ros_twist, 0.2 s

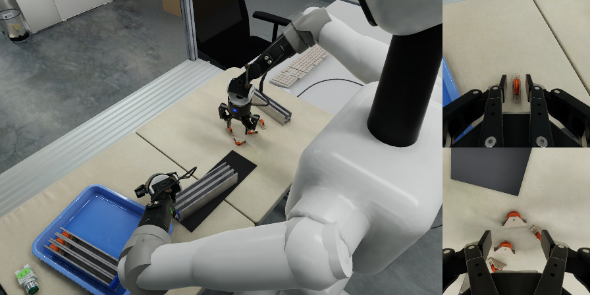R 444 -209 96, 10 -13 -99, 96 26 6, 66. L 529 127 52, 66 -24 -71, -34 -94 0, 30. Camera -22 428 881, 43 -50 -75, -76 -65 0

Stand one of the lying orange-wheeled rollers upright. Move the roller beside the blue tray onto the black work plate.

right_twist: {linear: {x: 0.013, y: -0.055, z: -0.045}, angular: {x: -0.37, y: -0.03, z: 0.10}}
right_gripper: {position: 0.065}
left_twist: {linear: {x: 0.002, y: 0.004, z: 0.003}, angular: {x: 0.00, y: -0.02, z: 0.01}}
left_gripper: {position: 0.030}
